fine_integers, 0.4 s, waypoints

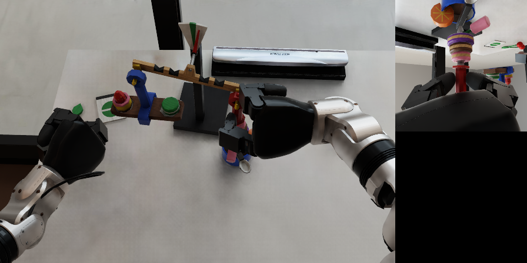R 362 -69 134, 71 51 -49, -58 81 1, 14, tips -12 67 124, -12 90 121, -48 37 56. L 378 214 51, 61 47 -64, 57 -82 -5, 27, tips 23 67 122, 25 102 127, 51 42 48. Camera -3 -26 708, 50 2 -87, -2 -100 -4
36170,-6857,13388,-6340,20057,3915,1434,-1227,6693,12384,-1185,8966,12130,-4799,3664,5616,37807,21374,5136,-24889,-7477,-11417,2723,2251,6749,12174,2544,10213,12688,5083,4248,4769

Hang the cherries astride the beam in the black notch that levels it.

36177,-6861,13395,-6334,20044,3914,0,-1223,6736,12359,-1198,9009,12144,-4799,3664,5614,39372,20670,3540,-24854,-7445,-11174,3597,2261,6719,12179,2553,10246,12696,5079,4251,4753
